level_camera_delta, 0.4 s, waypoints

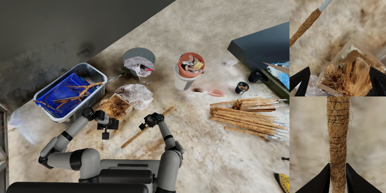R 76 1302 582, -3 100 -2, -65 -1 76, 22. L -212 1088 462, 1 100 2, -100 1 0, 89. Camera 1376, 2 83 56, 100 -3 0

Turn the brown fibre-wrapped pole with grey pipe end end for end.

R537444519493548514478 L502501499
